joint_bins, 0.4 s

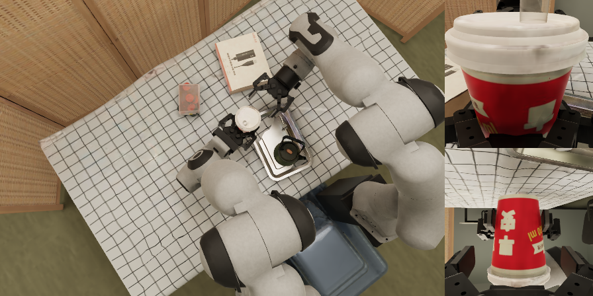R joints 29 40 -39 -116 81 76 -21, 494 -81 140, -21 94 -27, -98 -21 1, 85. L joints -21 29 12 -135 -110 105 117, 482 -31 102, 21 -94 -25, -97 -22 0, 61. Camera 318 198 1198, 12 -9 -99, -55 -83 0

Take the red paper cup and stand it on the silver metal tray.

133 126 129 125 131 132 129 254 128 128 128 128 128 128 127 183
